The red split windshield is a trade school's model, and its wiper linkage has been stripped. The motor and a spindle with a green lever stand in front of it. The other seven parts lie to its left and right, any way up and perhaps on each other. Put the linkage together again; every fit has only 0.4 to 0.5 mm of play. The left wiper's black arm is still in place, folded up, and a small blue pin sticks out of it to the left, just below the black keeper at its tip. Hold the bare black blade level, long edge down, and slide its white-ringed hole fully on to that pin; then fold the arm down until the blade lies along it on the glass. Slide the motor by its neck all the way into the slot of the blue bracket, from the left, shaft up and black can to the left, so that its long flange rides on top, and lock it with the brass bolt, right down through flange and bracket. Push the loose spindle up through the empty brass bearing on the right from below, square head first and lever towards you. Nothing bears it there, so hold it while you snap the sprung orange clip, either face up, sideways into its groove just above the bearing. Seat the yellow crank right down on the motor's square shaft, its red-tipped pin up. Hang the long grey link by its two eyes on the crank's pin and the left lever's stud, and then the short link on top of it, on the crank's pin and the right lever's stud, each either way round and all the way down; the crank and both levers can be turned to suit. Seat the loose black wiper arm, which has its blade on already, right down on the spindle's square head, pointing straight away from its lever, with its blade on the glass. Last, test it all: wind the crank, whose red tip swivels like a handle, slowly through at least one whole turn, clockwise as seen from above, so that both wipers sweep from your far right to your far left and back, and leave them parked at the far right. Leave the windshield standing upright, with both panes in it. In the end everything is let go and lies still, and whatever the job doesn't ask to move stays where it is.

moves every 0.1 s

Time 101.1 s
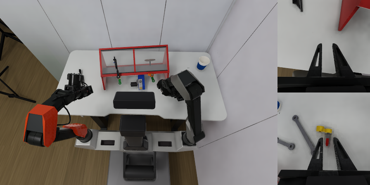C561 R576718368579557520505527404021 L418697366502579562597484518021

R497506502504513497500
R496506503503511497500
R497504503501505498500
R498501502
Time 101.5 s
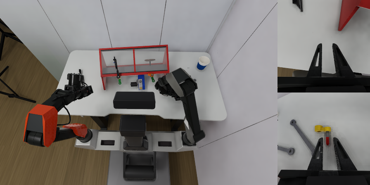C561 R575720369584553513495530405021 L418697366502579562597484518021

hold
hold
hold
R504502502
R508505502
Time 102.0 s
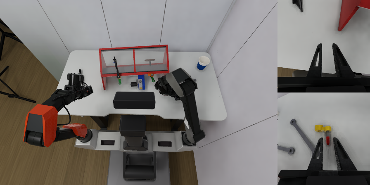C561 R576721369583554513496530405021 L418697366502579562597484518021

R509506501
R510505500
R507503501
R507503500
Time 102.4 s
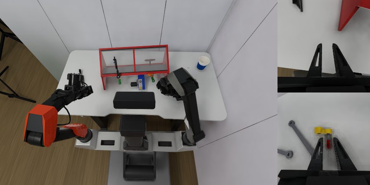C561 R578722370583554513495530405021 L418697366502579562597484518021

R508504500
R509504500
R507503500
R504501500
